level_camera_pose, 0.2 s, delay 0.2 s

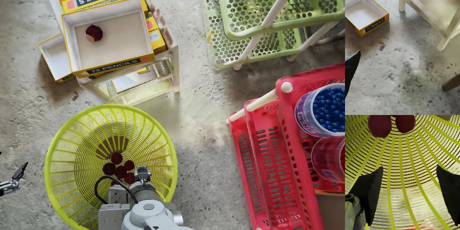R -114 724 -81, -21 96 21, -1 -22 98, 50. L -512 754 -28, 27 59 76, 95 -5 -30, 92. Camera 1160, -3 99 14, 100 3 0
R471681230479596521499478598050 L372688243527559576595495470092

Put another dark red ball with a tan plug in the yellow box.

R456694223483598507452486587049
